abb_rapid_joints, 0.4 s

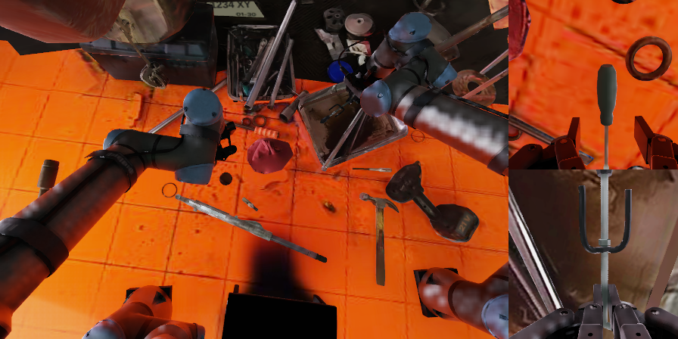R joints -62 -128 -80 -62 90 -96, 686 -259 61, 0 0 -100, 83 56 0, 7. L joints -102 -109 -112 -41 95 148, 540 249 76, 16 5 -98, -34 94 0, 51. Camera 263 151 755, 23 -4 -97, -5 -100 3
T_ROB_R: MoveAbsJ [-61.8,-127.7,-80.2,-62.3,90.3,-96.4], vmax, fine, tool0;
T_ROB_R: g_MoveTo 7.3;
T_ROB_L: MoveAbsJ [-101.8,-109.0,-111.9,-40.6,94.9,147.6], vmax, fine, tool0;
T_ROB_L: g_MoveTo 50.6;

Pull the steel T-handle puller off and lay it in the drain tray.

T_ROB_R: MoveAbsJ [-61.8,-127.9,-80.4,-62.0,90.2,-96.4], vmax, fine, tool0;
T_ROB_R: g_MoveTo 0.1;
T_ROB_L: MoveAbsJ [-101.7,-109.7,-112.3,-39.7,95.1,147.8], vmax, fine, tool0;
T_ROB_L: g_MoveTo 45.6;
